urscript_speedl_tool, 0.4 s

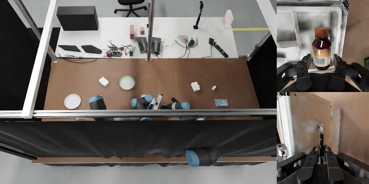R 232 1822 738, -65 72 24, 68 69 -26, 10. L 21 1920 738, -27 96 -8, -36 -18 -92, 48. Camera 2055, 0 89 45, 100 0 0

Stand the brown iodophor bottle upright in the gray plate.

speedl(in_tool([0.000, 0.000, 0.000, 0.00, 0.00, 0.00]), a=5) # right
rq_move(255) # right
speedl(in_tool([0.002, -0.002, 0.008, 0.00, 0.00, 0.00]), a=5) # left
rq_move(111) # left
